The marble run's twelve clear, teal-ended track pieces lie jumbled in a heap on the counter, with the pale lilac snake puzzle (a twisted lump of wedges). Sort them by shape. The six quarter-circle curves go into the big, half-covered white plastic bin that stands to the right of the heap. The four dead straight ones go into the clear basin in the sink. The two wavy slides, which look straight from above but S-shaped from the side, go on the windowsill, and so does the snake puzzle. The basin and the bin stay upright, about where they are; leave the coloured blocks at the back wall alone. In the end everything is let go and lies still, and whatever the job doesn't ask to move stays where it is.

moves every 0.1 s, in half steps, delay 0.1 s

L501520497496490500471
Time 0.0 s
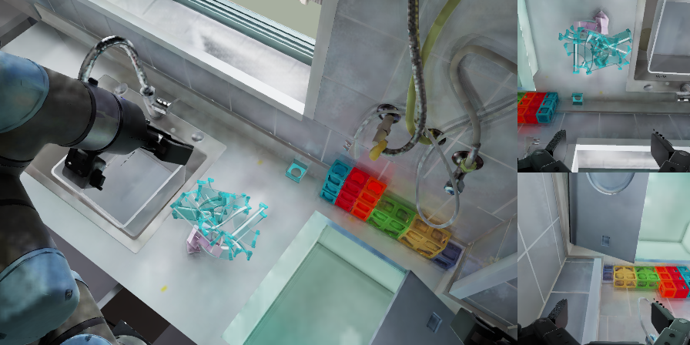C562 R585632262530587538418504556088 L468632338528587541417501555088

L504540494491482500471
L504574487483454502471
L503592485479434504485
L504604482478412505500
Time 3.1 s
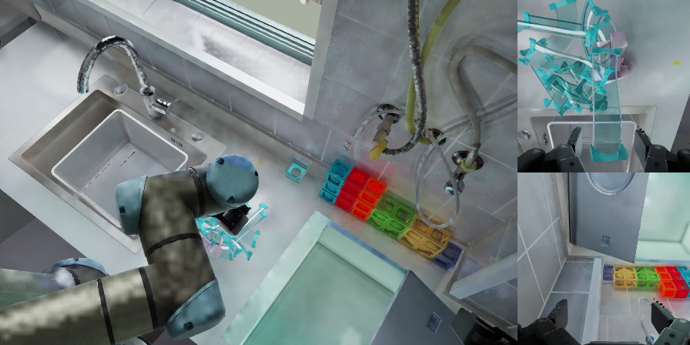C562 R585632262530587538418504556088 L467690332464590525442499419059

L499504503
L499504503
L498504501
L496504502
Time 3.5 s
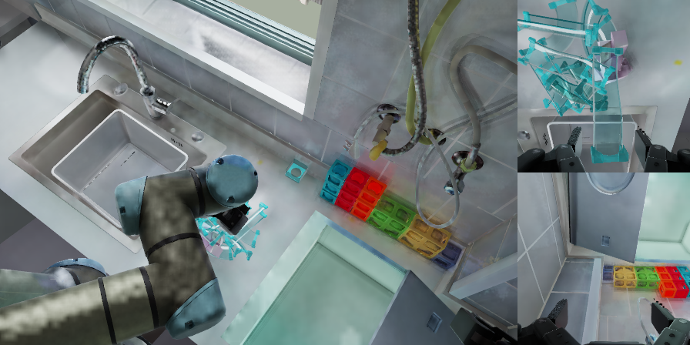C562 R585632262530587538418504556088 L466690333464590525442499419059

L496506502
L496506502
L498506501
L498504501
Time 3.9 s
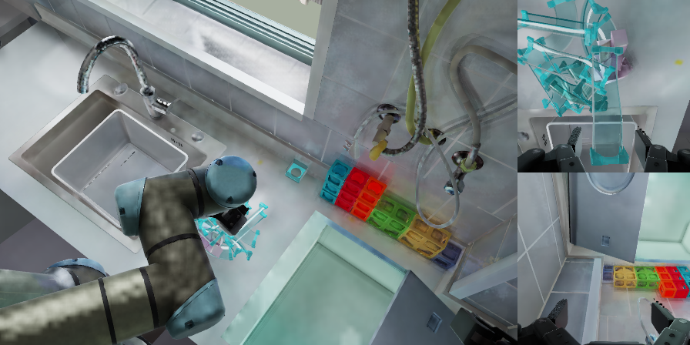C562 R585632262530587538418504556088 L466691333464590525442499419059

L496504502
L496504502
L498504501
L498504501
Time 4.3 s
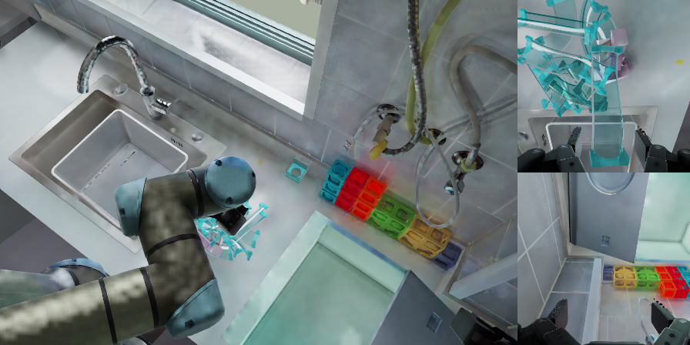C562 R585632262530587538418504556088 L466692333464590525442499419059

L498506501
L497506504
L497506504
L496506502
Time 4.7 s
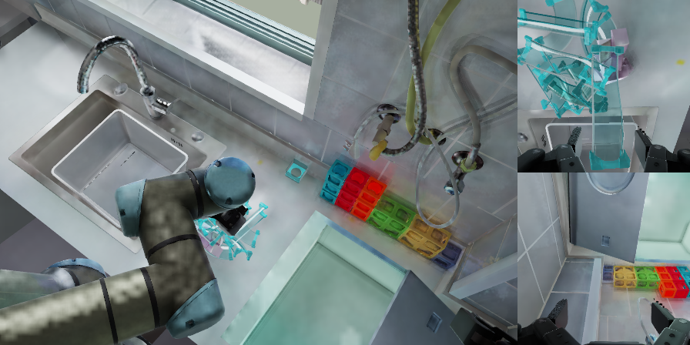C562 R585632262530587538418504556088 L465693333464590525442499419059

L498504501
L498504501
L498504501
L496504502
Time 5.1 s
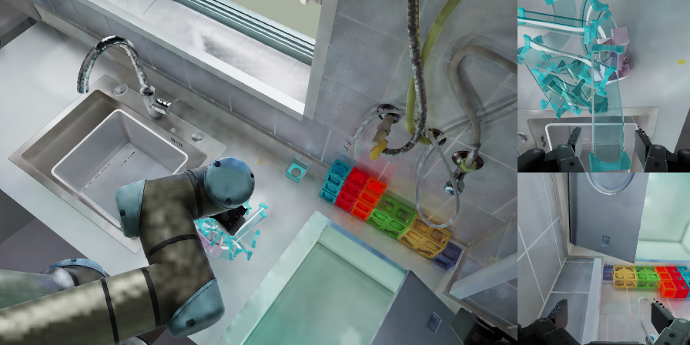C562 R585632262530587538418504556088 L465694333464590525442499419059

L496504502
L496506502
L498506501
L496506502
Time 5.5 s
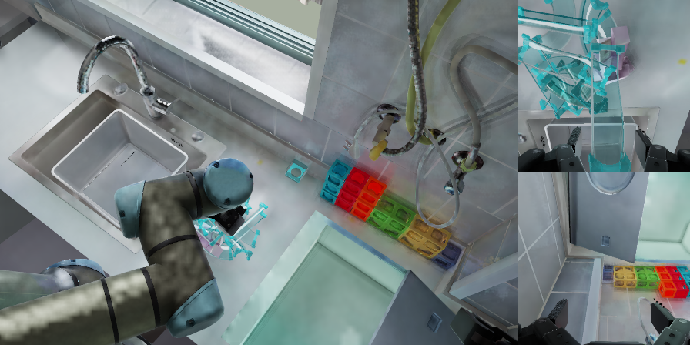C562 R585632262530587538418504556088 L465695334464590525442499419059

L498504501
L496504502
L498504501
L496506502
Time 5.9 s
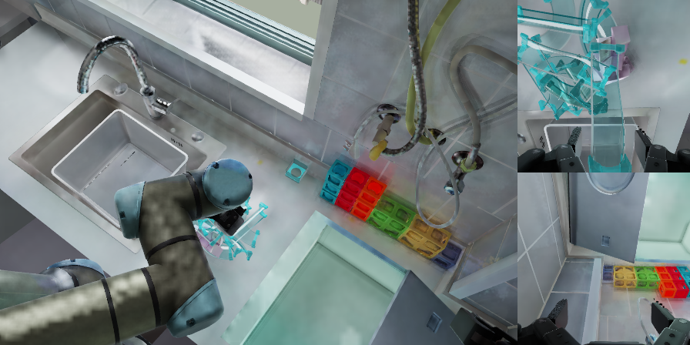C562 R585632262530587538418504556088 L464695334464590525442499419059

L498506501
L497506504
L499504503
L496506502
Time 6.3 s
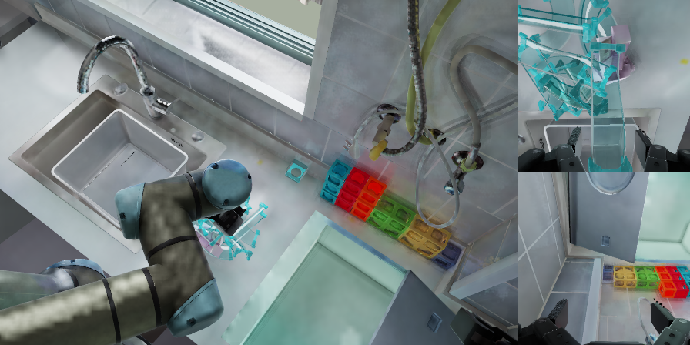C562 R585632262530587538418504556088 L464696334464590525442499419059

L498504501
L498504501
L498504501
L496504502
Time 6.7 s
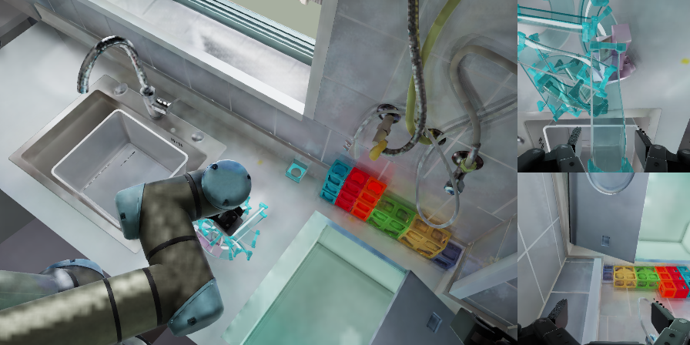C562 R585632262530587538418504556088 L464697334464590525442499419059

L496506502
L496506502
L496506502
L496504502
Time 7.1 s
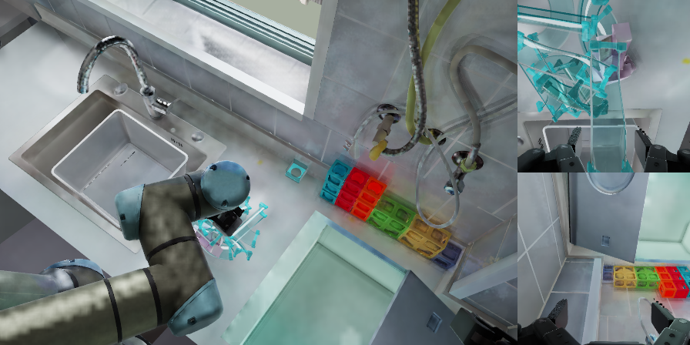C562 R585632262530587538418504556088 L463698334464590525442499419059

hold
L498504501
L498506501
L496506502
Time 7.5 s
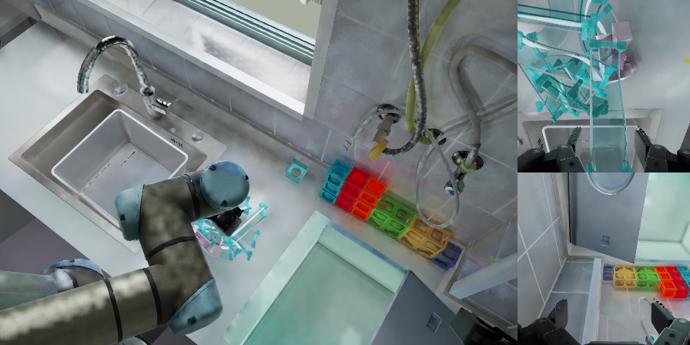C562 R585632262530587538418504556088 L463698335464590525442499419059

L496506502
L497504504
L499506503
L498504501
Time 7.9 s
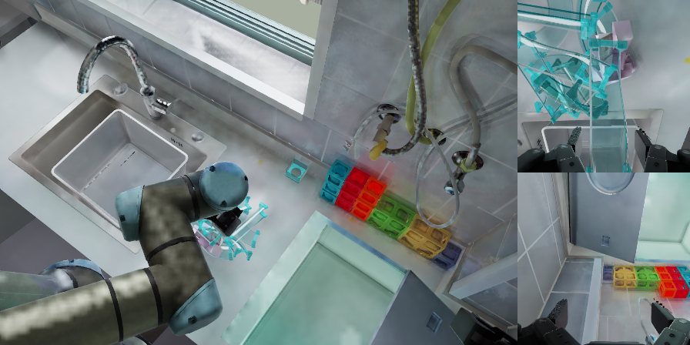C562 R585632262530587538418504556088 L463699335464590525442499419059

hold
hold
hold
hold
L500500500500500500460
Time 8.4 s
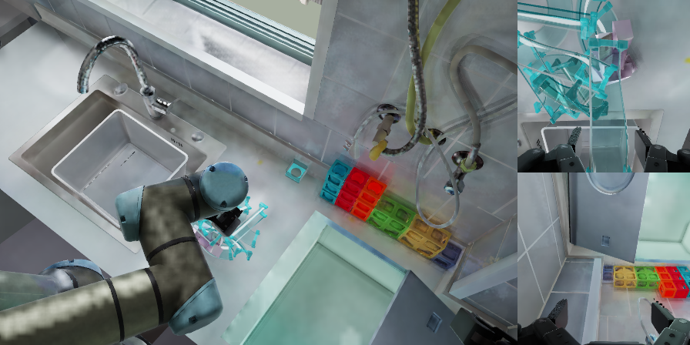C562 R585632262530587538418504556088 L463700335463590525442499419059

L500498500500500500460
L500498500500500500460
L500498500500500500460
L501498502500500500462
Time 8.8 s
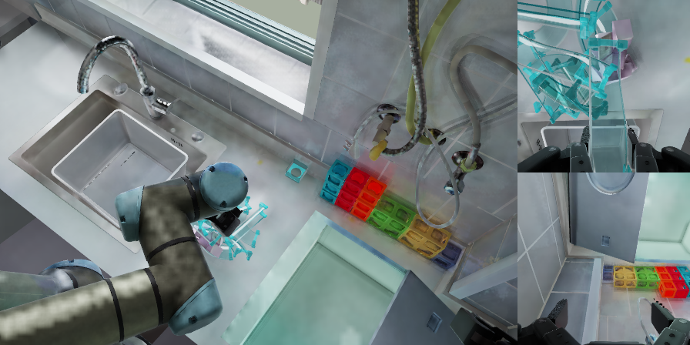C562 R585632262530587538418504556088 L463700335463590525442498419038

L501498502500500500462
L500498500500500500462
hold
L504486498
L505472497
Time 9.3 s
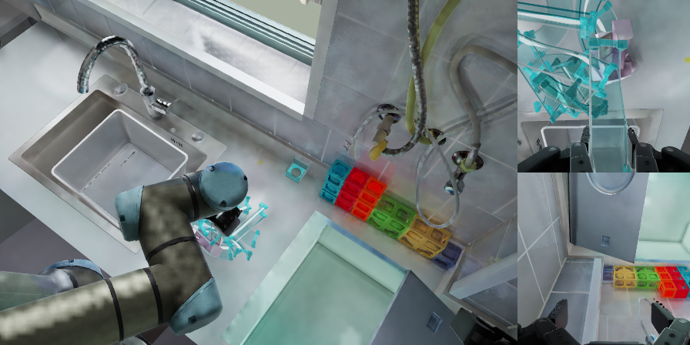C562 R585632262530587538418504556088 L462699335463590525442498419038

L507444496
L507428496
L505426497
L504436498
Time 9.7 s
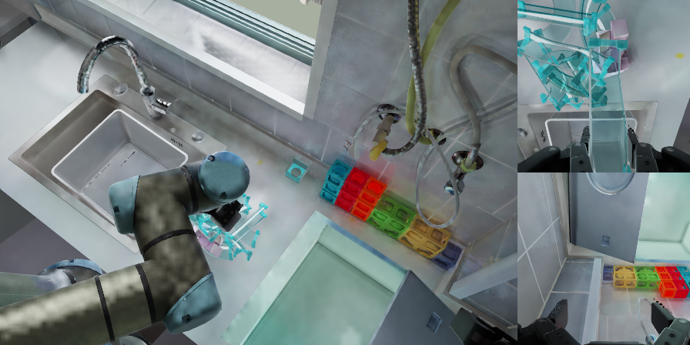C562 R585632262530587538418504556088 L463688334463590525442498419038

L502464499
L503484501
hold
hold
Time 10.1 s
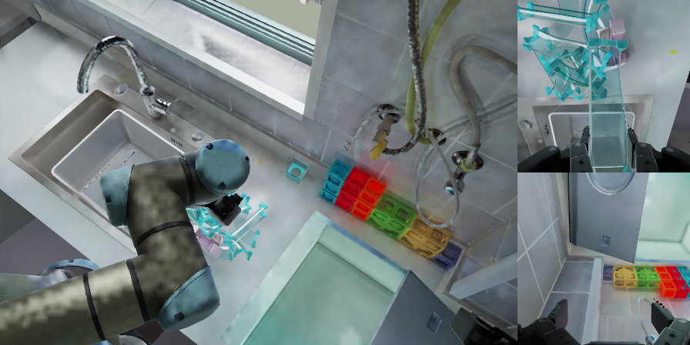C562 R585632262530587538418504556088 L464683334463590525442498419038

L512496519498500496490
L523490540497500495490
L543478579495500487490
L555472604494502480490
L567466627494502471490
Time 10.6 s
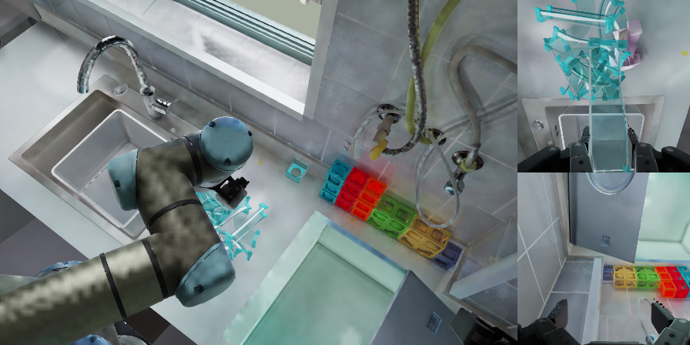C562 R585632262530587538418504556088 L470680347470593523441501419038

L570466633493502468490
L573464638493500463490
L574464637490500463490
L574464637492500462490
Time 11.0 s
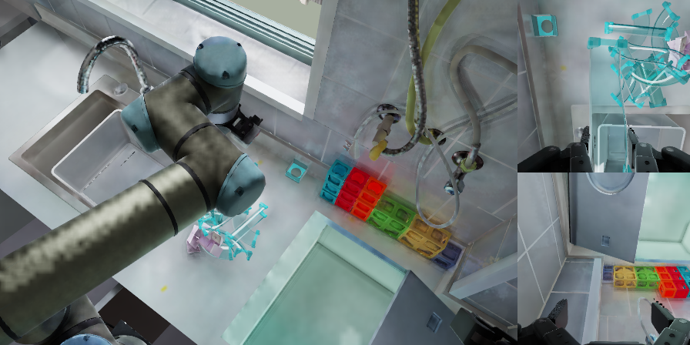C562 R585632262530587538418504556088 L484673371492598518442510419038

L573464635489502461490
L573466635491502460490
L574468637489502461490
L574476637492502466490
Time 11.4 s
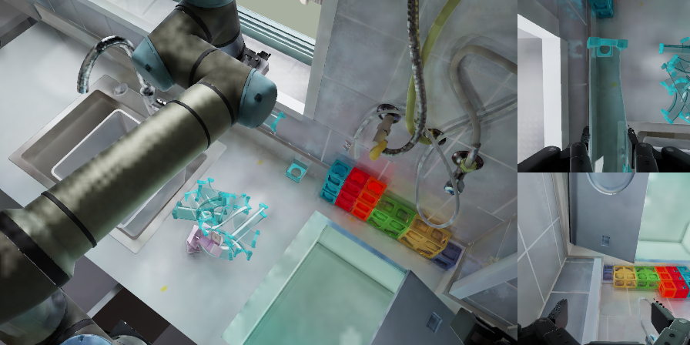C562 R585632262530587538418504556088 L497666396517598512445519419038

L574482640493502468490
L564508622494500474490
L555526609494500479490
L535554568496500488490
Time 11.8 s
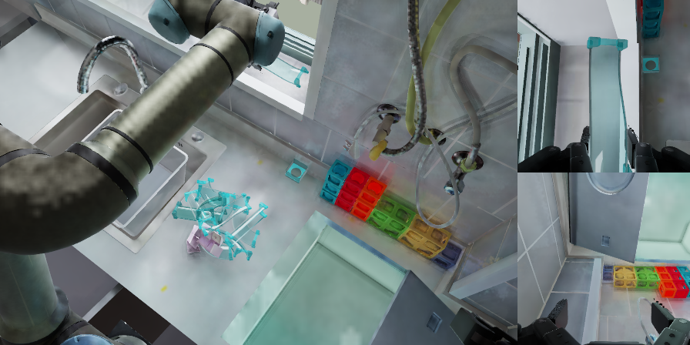C562 R585632262530587538418504556088 L510666419534594508448525418038

L520568539499500494490
L505562509
L502546504
L498522501
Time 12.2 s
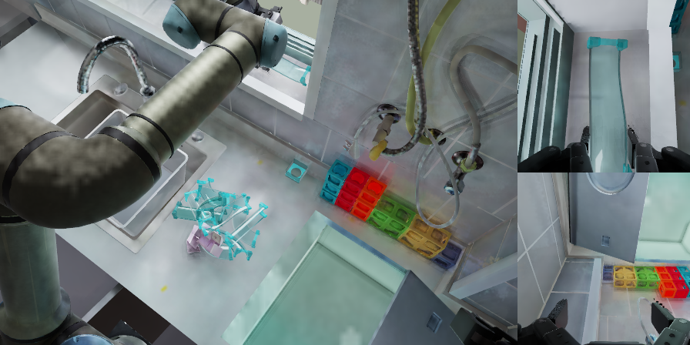C562 R585632262530587538418504556088 L512676424537593507449527418038

L500512500
L500504500500500500515
L500502500500500500515
L500502500500500500515
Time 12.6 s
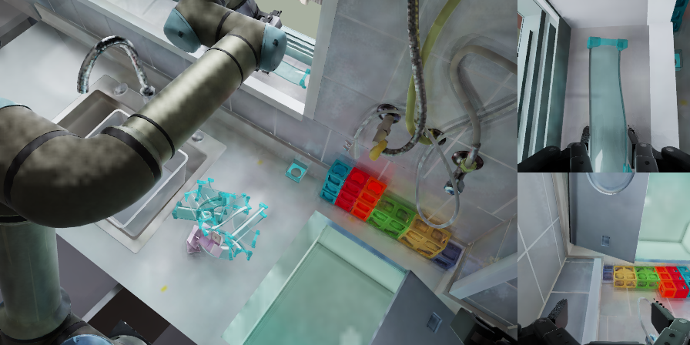C562 R585632262530587538418504556088 L512677424537593507449527418040

L500500500500500500513
hold
hold
hold
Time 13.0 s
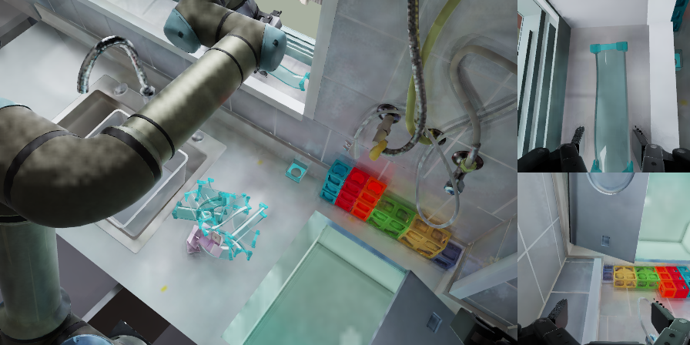C562 R585632262530587538418504556088 L512677424537593507449527418053

L497486499
L495472498
L487448491501504502500
L482434482504506503500
L473444451509518509500
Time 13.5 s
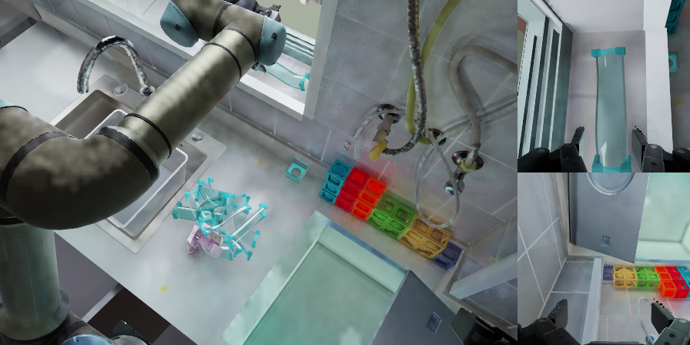C562 R585632262530587538418504556088 L510670423536593507447526419053

L468464424514528513500
L467500391519546524500
L467522378523556531500
L470542367524570539505
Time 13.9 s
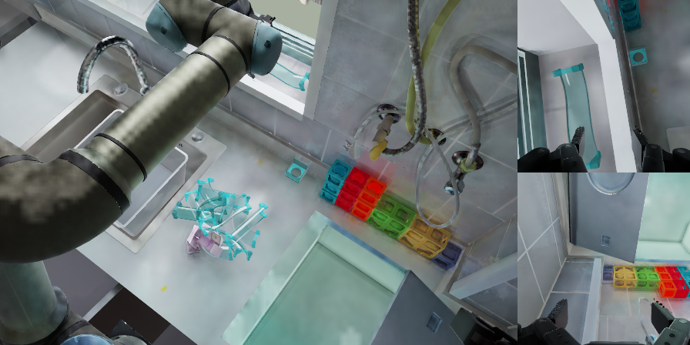C562 R585632262530587538418504556088 L504668406525596510426526438053

L470550367524578542505
L473556372518584545505
L473558377515584546500
L474560379509584549500
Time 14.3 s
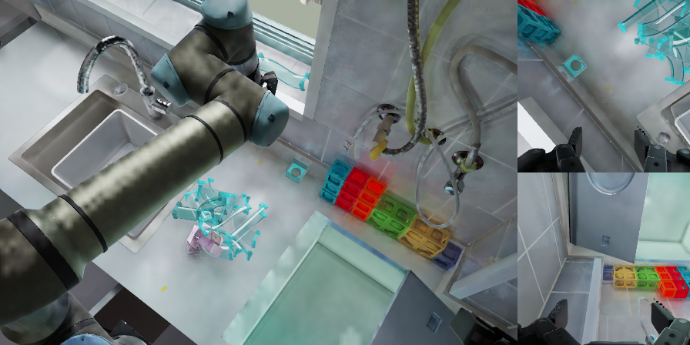C562 R585632262530587538418504556088 L499678382504599515401506486058

L473560377508584550500
L473566377501584551500
L473570377497582551500
L470576379491574549500
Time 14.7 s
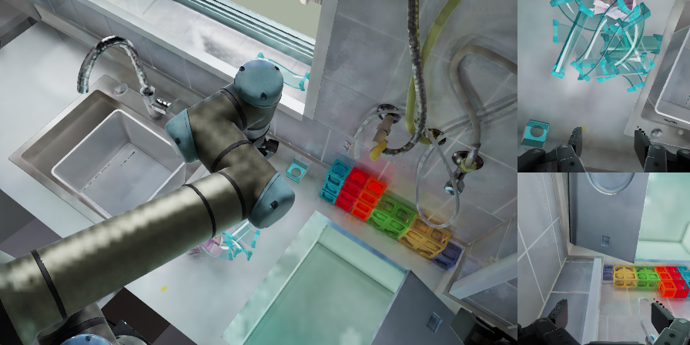C562 R585632262530587538418504556088 L494690359481596521411474538058

L469578381488568547500
L470576396488554538500
L472572411490542530500
L477558447495522516500
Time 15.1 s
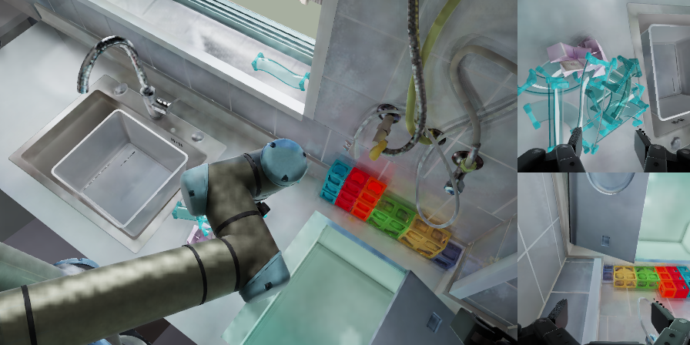C562 R585632262530587538418504556088 L488704340465591524440459569058

L482546473497512508500
L491524496
L495512498
hold
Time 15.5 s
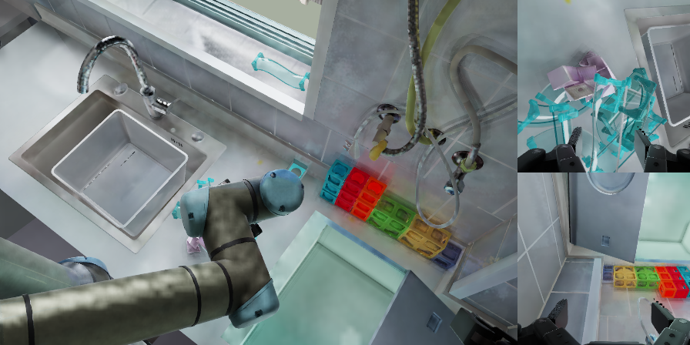C562 R585632262530587538418504556088 L486710336464590525445458572058

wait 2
L498504501
L498506501
L496506502
L496506502
L496506502
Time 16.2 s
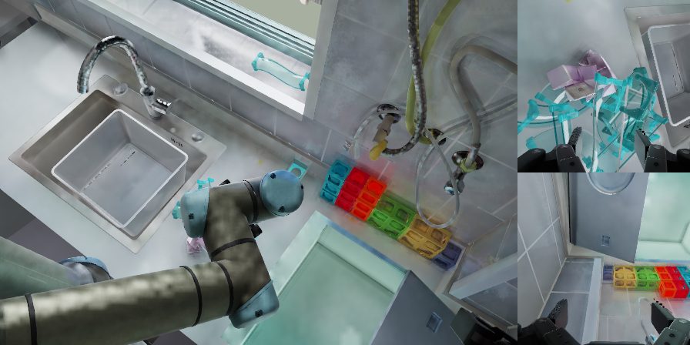C562 R585632262530587538418504556088 L486711337464590525445458572058

L498506501
L498504501
L496504502
L496506502
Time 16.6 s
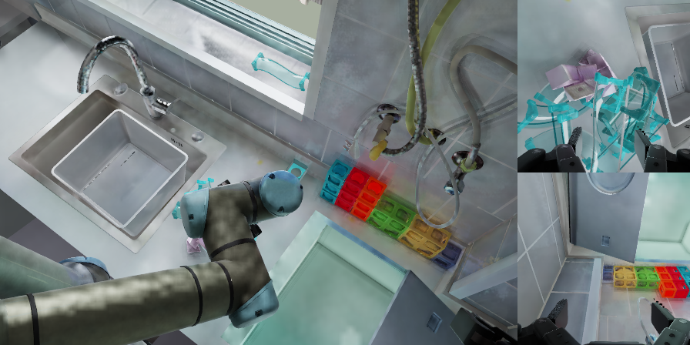C562 R585632262530587538418504556088 L485712337464590525445458572058

L496506502
L496506502
L496506502
L496506502
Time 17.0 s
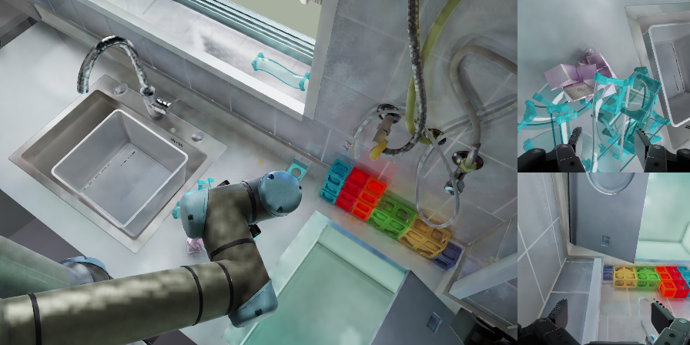C562 R585632262530587538418504556088 L485713337464590525445458572058

L498504501
L496504502
L496504502
L496506500
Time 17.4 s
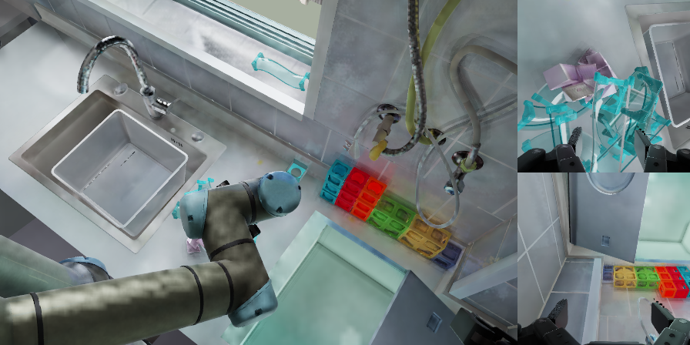C562 R585632262530587538418504556088 L485713337464590525445458572058

L496506500
L496506502
L496506502
L498504501
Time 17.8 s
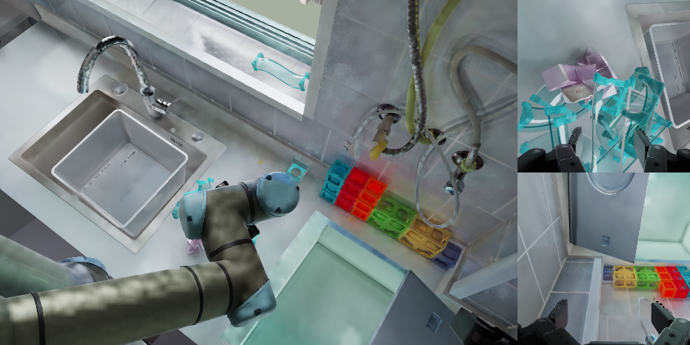C562 R585632262530587538418504556088 L484714338464590525445458572058

L498504501
L498504501
L496506502
L496506502
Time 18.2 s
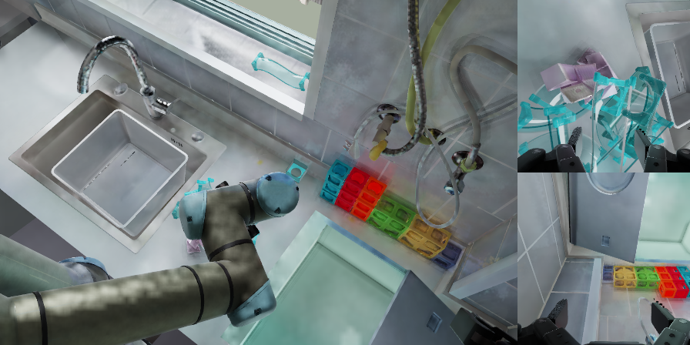C562 R585632262530587538418504556088 L484715338464590525445458572058

L496506502
L496506502
L496504502
L496504502
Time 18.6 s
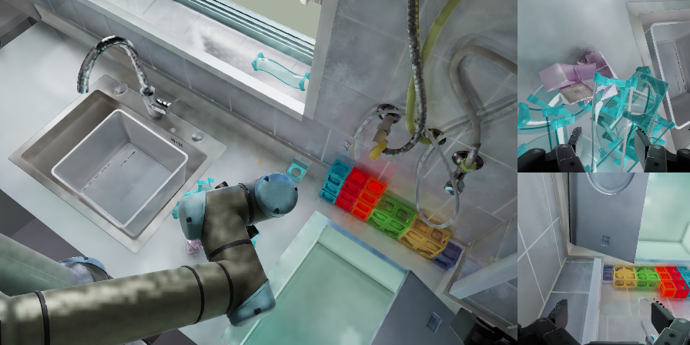C562 R585632262530587538418504556088 L484716338464590525445458572058

L498504501
L496506502
L496506502
L496506502
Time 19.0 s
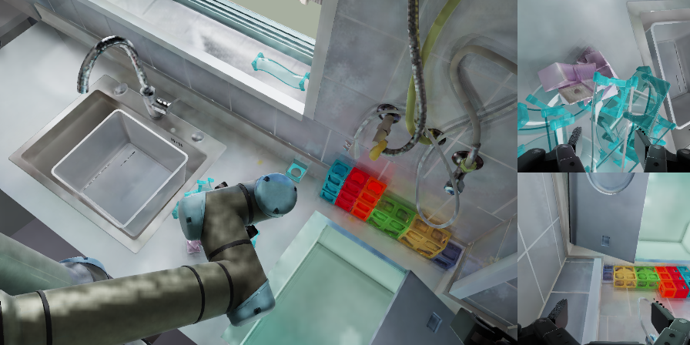C562 R585632262530587538418504556088 L483717338464590525445458572058

L498506501
L496504502
L496504502
L496504502
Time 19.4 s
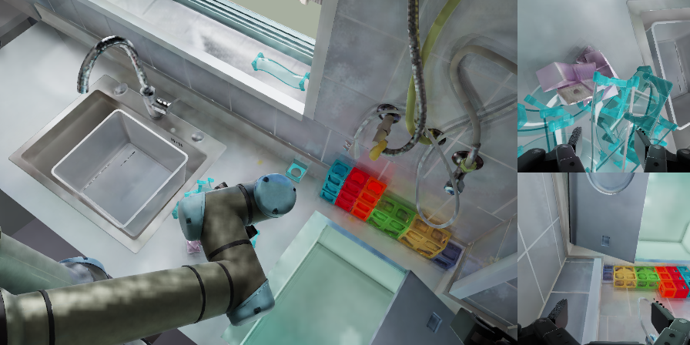C562 R585632262530587538418504556088 L483717339464590525445458572058

L496506500
L496506500
L496506502
L496506502
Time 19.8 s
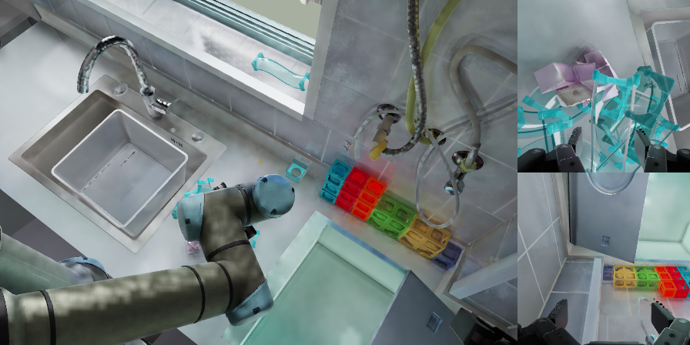C562 R585632262530587538418504556088 L483718339464590525445458572058

L496504502
hold
hold
hold
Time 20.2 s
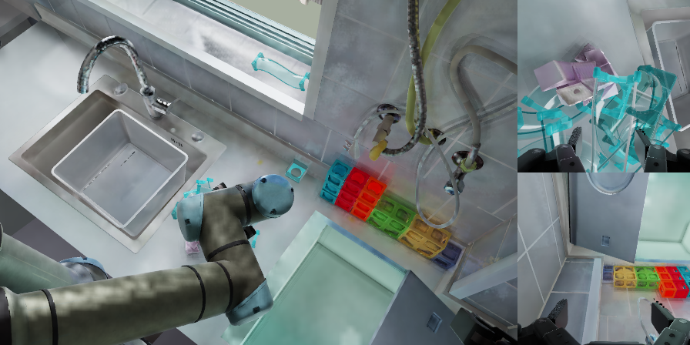C562 R585632262530587538418504556088 L482719339464590525445458572058

hold
L500500500500500500460
L500500500500500500460
L500500500500500500460
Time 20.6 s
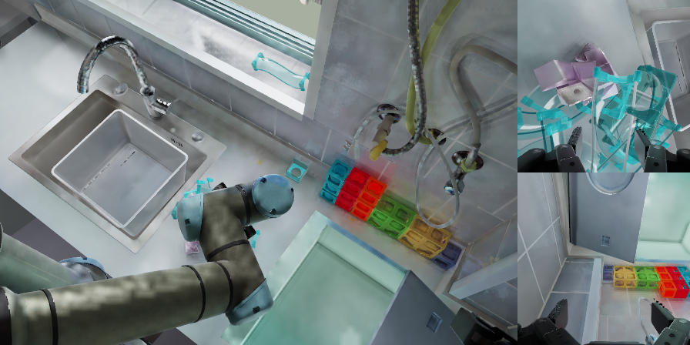C562 R585632262530587538418504556088 L482719339463590525445458572044

L500500500500500500460
L500500500500500500462
L500500500500500500463
L500498500500500500463
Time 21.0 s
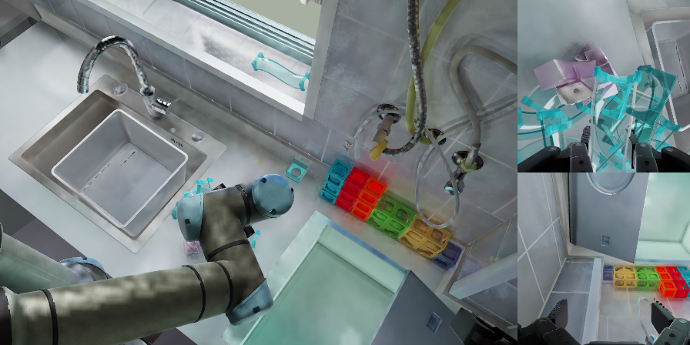C562 R585632262530587538418504556088 L482719339463590525445458572038

hold
L504484498
L507470496
L509444495
L506428495
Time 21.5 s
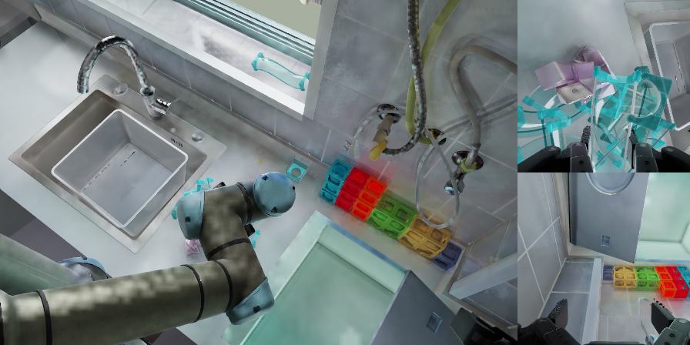C562 R585632262530587538418504556088 L483714338463590525445458572038

L505426497
L504434498
L502464499
L502482499
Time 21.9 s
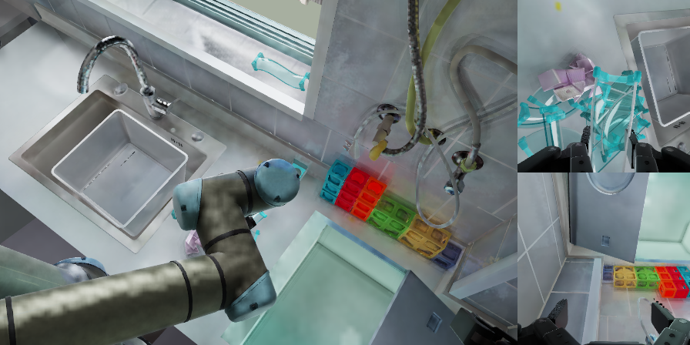C562 R585632262530587538418504556088 L483702338463590525445458572038

hold
hold
hold
L501490520503494496490
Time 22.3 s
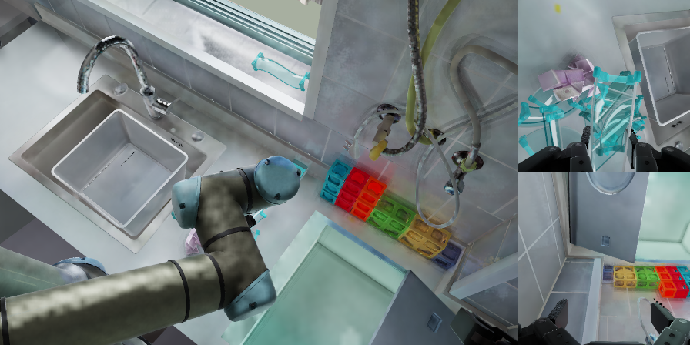C562 R585632262530587538418504556088 L483702338463590525445458572038

L500480540505490493490
L498462584510474484490
L497450609513464478490
L497438636519448466490
